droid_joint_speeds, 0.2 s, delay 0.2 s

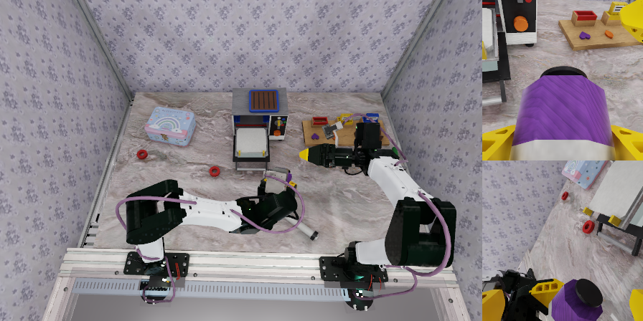R joints -1 79 49 -24 -71 5, 292 -156 199, 22 94 -27, 48 -34 -81, 83. L joints -75 101 55 11 -47 -38, 232 -85 127, 85 -35 -40, -30 -94 17, 52. Camera -167 13 906, 53 4 -85, 3 -100 -2

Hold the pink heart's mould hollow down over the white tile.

[0.00, -0.02, -0.01, -0.02, -0.01, 0.00, 0.10, 0.14, 0.31, -0.21, 1.24, 0.24, 0.89, 0.57]
